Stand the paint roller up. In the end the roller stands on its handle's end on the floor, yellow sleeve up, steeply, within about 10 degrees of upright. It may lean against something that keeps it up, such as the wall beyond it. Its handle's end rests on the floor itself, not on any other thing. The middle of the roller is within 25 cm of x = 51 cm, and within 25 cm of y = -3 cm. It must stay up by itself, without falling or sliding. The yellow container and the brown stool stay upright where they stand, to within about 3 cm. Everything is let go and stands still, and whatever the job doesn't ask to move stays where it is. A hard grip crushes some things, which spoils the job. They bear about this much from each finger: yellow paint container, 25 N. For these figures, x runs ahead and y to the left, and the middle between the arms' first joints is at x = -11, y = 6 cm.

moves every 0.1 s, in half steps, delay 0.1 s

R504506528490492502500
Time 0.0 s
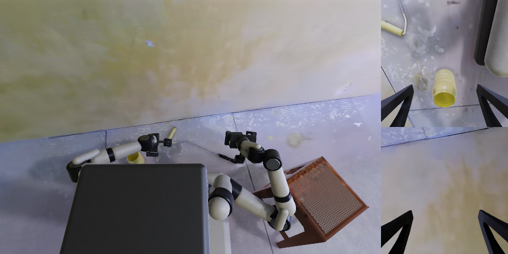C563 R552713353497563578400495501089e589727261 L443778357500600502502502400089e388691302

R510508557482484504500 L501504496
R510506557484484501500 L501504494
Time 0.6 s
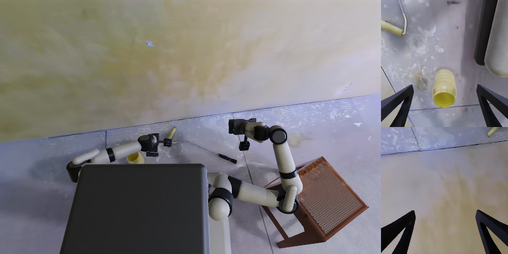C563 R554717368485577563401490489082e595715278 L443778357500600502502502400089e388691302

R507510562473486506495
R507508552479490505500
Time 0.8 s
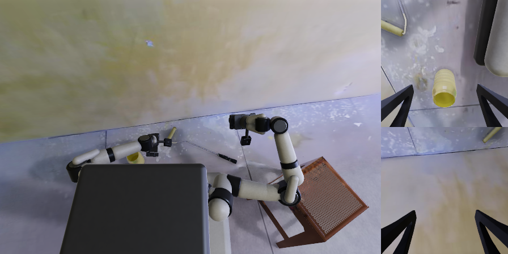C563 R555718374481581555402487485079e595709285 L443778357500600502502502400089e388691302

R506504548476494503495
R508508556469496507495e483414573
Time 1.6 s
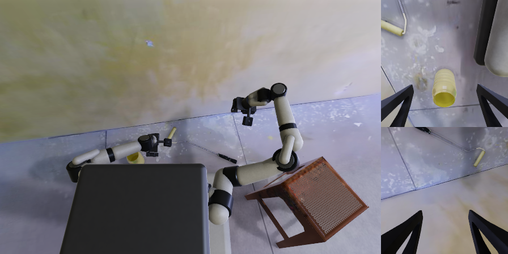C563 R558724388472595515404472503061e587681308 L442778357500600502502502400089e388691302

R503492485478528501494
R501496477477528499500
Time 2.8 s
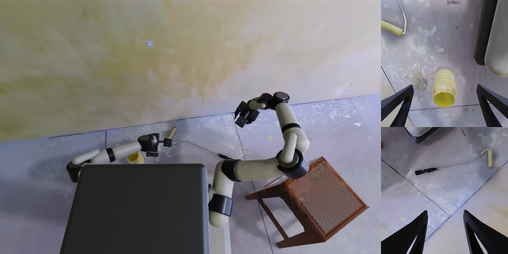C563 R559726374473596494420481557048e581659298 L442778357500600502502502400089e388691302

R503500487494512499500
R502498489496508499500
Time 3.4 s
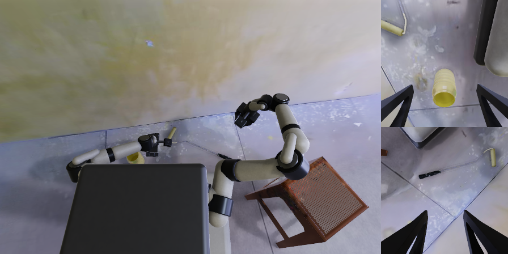C563 R559726372473596492424484562048e579657297 L442778357500600502502502400089e388691302

hold
hold
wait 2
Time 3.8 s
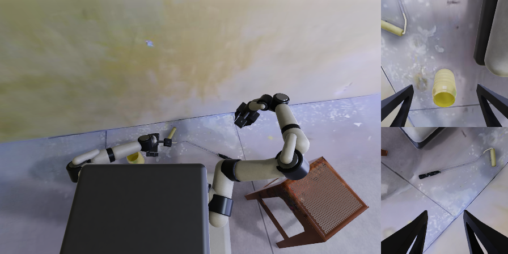C563 R559726372473596492424484563048e579657297 L442778357500600502502502400089e388691302

R505498503502504502500e503502497
R509496512506512507500e508506492
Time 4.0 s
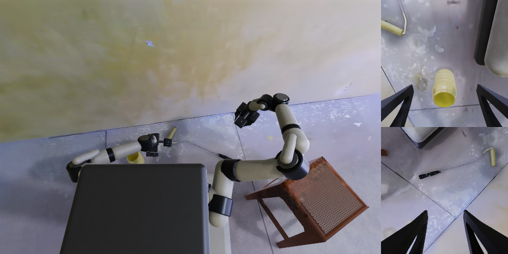C563 R559726372473596492424484563048e579657296 L442778357500600502502502400089e388691302

R514492526509522512500e518516488
R522492536511532520500e525526484
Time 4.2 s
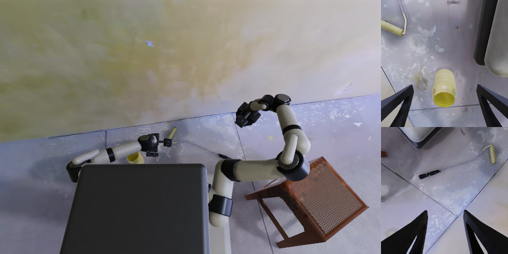C563 R560726372471596494428482567048e580657295 L442778357500600502502502400089e388691302

R531492549515540530500e533536483
R539494557516548535500e537546480
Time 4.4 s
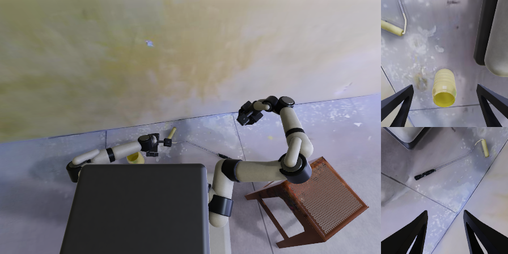C563 R563725376464593501438476575048e583660294 L442778357500600502502502400089e388691302

R542502562514554538500e539554481
R543512566511558543500e538564486
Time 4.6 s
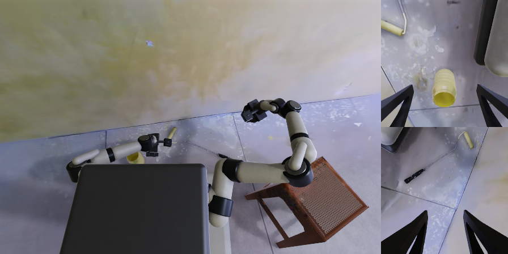C563 R568726381455588513457466583048e586665292 L442778357500600502502502400089e388691302

R540528569508560545500e536572494
R531552569500558547500e531580503
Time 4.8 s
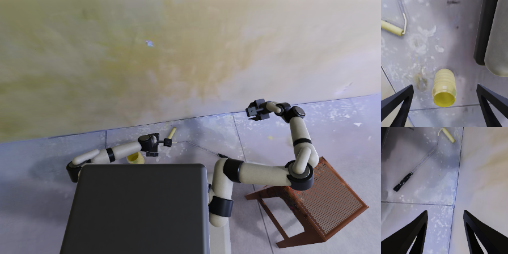C563 R573728388447581526482459590048e590671291 L442778357500600502502502400089e388691302

R513574569494554546500e524586517
R490596566487552544500e515586530
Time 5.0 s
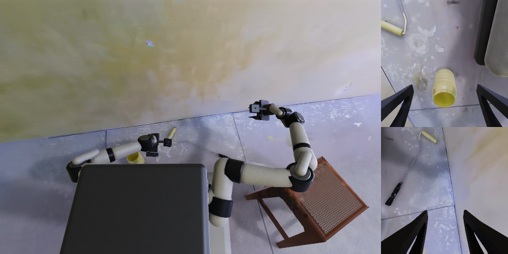C563 R577735394441572536508461592048e593679291 L442778357500600502502502400089e388691302

R458612562480544539500e503584542
R430626554472536533500e492580555
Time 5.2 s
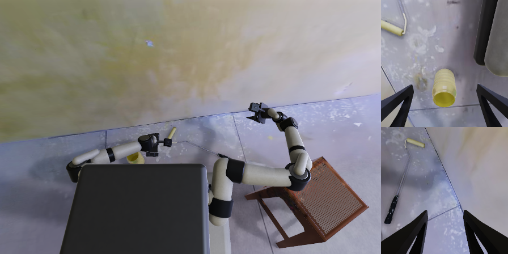C563 R576748400438567542530471591048e594688294 L442778357500600502502502400089e388691302

R402634546465530526500e480574568
R372630534463520516500e467564575
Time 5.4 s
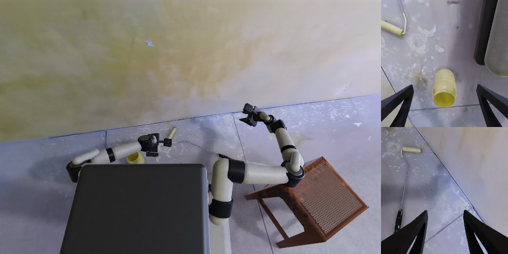C563 R569763403437566541544487589048e593696300 L442778357500600502502502400089e388691302

R354622517462510506500e456552579
R351614500462502496500e448540581
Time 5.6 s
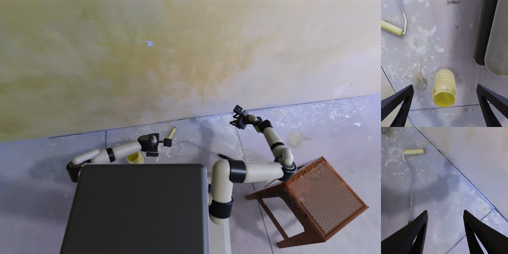C563 R557778404437569535551503586048e590702307 L442778357500600502502502400089e388691302

R355602484466496485500e439530579
R371588473470492476500e435518576
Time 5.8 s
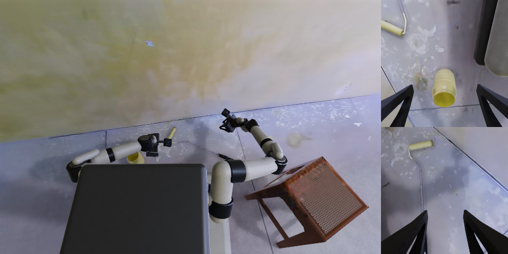C563 R542791402439576524551515585048e585706315 L442778357500600502502502400089e388691302

R390572465473488471500e431510570
R415558465480486465500e432502562
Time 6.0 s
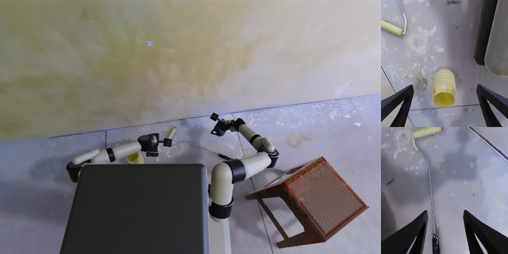C563 R530801397446583511550521584048e578708322 L442778357500600502502502400089e388691302

R436544471486484464500e434496553
R456532475490484465500e438492544
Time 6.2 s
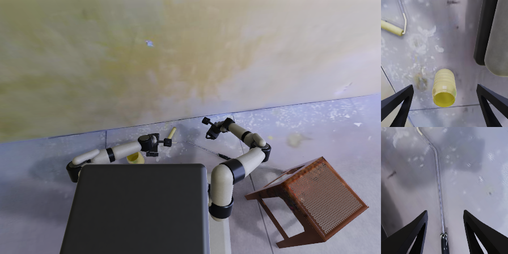C563 R523808392456590501548522585048e572708328 L442778357500600502502502400089e388691302

R474522483495486468500e445490537
R484512491500488471500e455490526
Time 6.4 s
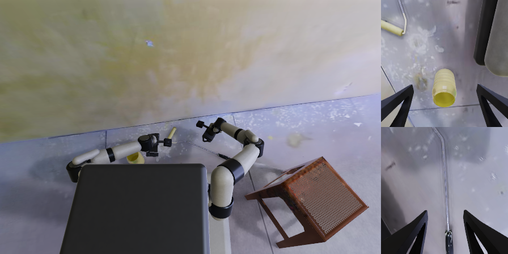C563 R519811388468594495545520587048e566707332 L442778357500600502502502400089e388691302

R491506498501492477500e467494519
R495502503503494487500e480496511
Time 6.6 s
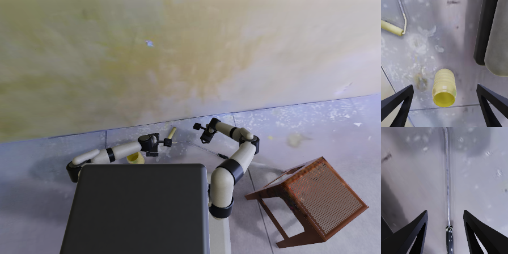C563 R518813386477597493544517588048e562707335 L442778357500600502502502400089e388691302

R502500508503498495500e491498504
R504500509
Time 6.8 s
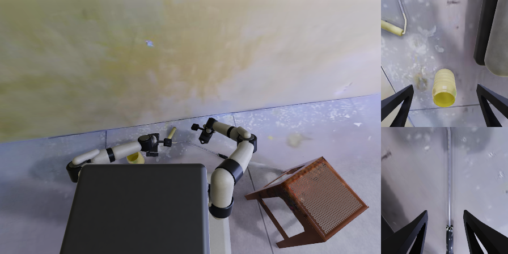C563 R516813386479598492542516589048e560706336 L442778357500600502502502400089e388691302

R504500507
R501500506
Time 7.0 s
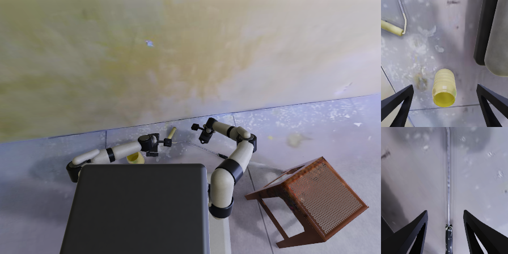C563 R517813386480598492543516589048e560706336 L442778357500600502502502400089e388691302

R501500506
R501500506
R501500504
hold
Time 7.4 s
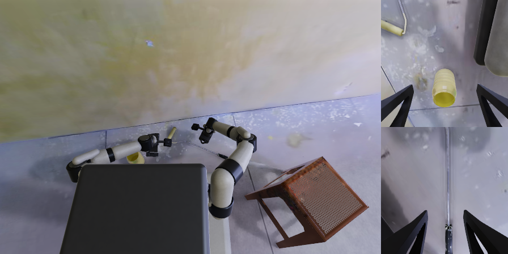C563 R517813386480598493543516589048e560706336 L442778357500600502502502400089e388691302

hold
hold
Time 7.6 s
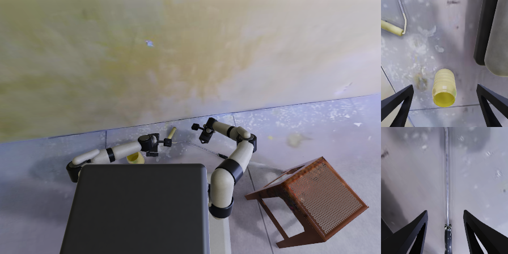C563 R517813386480598493543515589048e560706336 L442778357500600502502502400089e388691302

R494530501500498500482
R490560502500498500482
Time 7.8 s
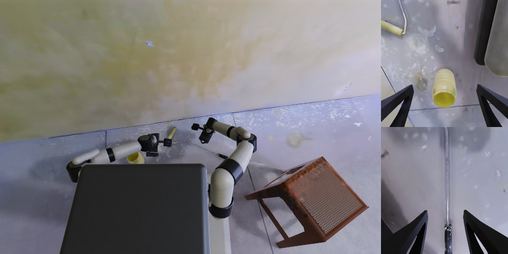C563 R518813387481598493543514589044e559707336 L442778357500600502502502400089e388691302

R484566493498498500491
R475566489
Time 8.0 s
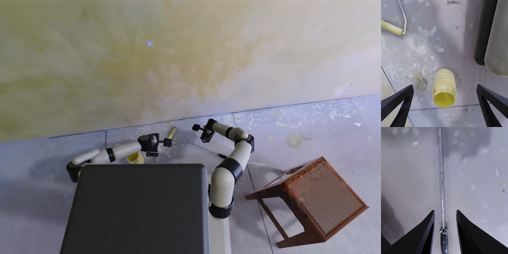C563 R519820387482598493543514589029e557711337 L442778357500600502502502400089e388691302

R477566499
R479566498
